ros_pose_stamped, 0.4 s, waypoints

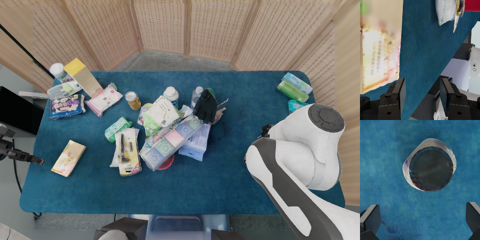R 420 -263 179, 1 -1 -100, -100 3 -1, 85. L 287 592 111, -15 -86 -49, -5 -49 87, 36. Camera 244 12 848, 36 5 -93, 12 -99 -1
right_pose: {position: {x: 0.4200, y: -0.2630, z: 0.1788}, orientation: {x: 0.696, y: -0.718, z: 0.005, w: 0.001}}
right_gripper: {position: 0.0849}
left_pose: {position: {x: 0.2874, y: 0.5916, z: 0.1112}, orientation: {x: 0.861, y: -0.061, z: -0.051, w: 0.503}}
left_gripper: {position: 0.0358}

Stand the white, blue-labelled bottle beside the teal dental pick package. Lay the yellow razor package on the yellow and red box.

right_pose: {position: {x: 0.4821, y: -0.1563, z: 0.2180}, orientation: {x: 0.791, y: -0.611, z: 0.003, w: 0.004}}
right_gripper: {position: 0.0848}
left_pose: {position: {x: 0.3094, y: 0.5097, z: 0.1541}, orientation: {x: 0.945, y: 0.019, z: -0.029, w: 0.325}}
left_gripper: {position: 0.0363}
